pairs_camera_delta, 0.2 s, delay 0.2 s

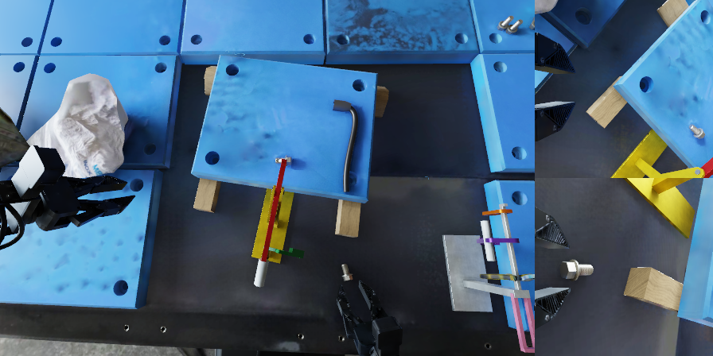R 225 295 719, -9 -47 88, 98 -18 1, 46. L -318 33 597, 44 -7 90, 58 79 -22, 33. Camera 764, -4 -24 -97

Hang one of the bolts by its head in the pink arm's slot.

R: position x=-1 y=-21 z=+26 rotation rx=+0.3 ry=+0.1 rz=+0.0 | L: grip=+1
